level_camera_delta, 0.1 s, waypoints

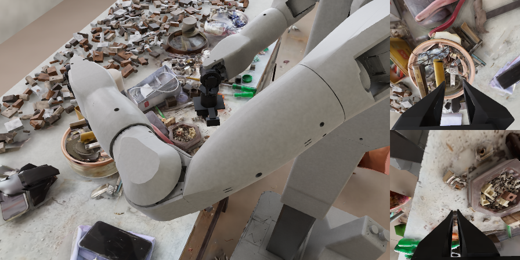R 47 859 824, 1 100 0, -99 1 -11, 8. L -282 735 671, 3 100 2, 42 0 -91, 38. Camera 904, 0 74 67, 100 0 0

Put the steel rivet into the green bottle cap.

R490455508500502502492 L501500500500500500501
